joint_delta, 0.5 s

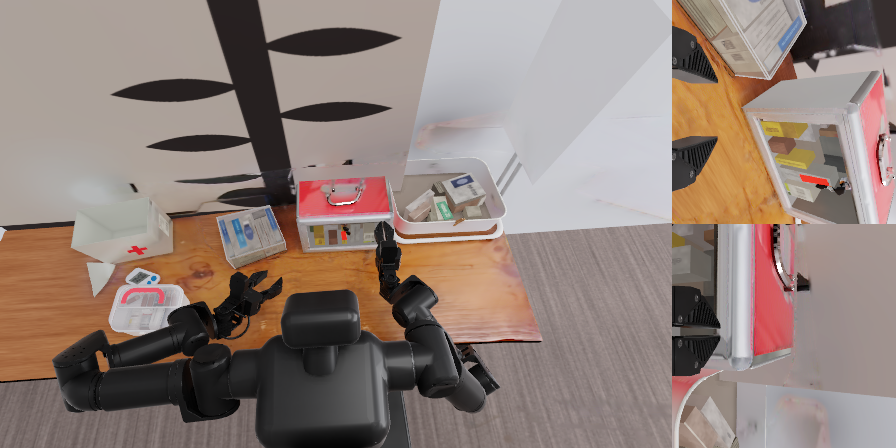R joints 13 -30 13 -135 -33 29 -36, 504 -215 213, 97 -2 -26, -2 -100 1, 7. L joints 126 85 85 -146 67 3 28, 357 171 173, 71 -41 -57, -49 -87 0, 51. Camera -146 -41 1357, 51 -1 -86, -6 -100 -2

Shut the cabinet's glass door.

R507499501493501500497538 L500500500500500500500501
